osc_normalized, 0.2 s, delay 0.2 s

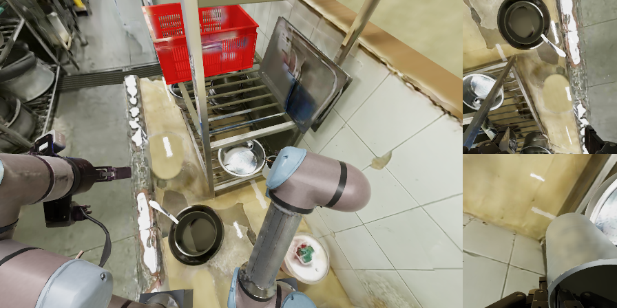R 603 -386 471, 36 -31 -88, 73 68 7, 8. L 377 276 972, 49 -2 -87, 1 100 -1, 88. Camera 133 -9 1432, 53 -8 -85, -8 -100 4

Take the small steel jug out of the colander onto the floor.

[0.034, -0.101, -0.403, 0.004, 0.032, -0.256, 1.00, 0.000, 0.000, 0.000, 0.000, 0.000, 0.000, -1.00]
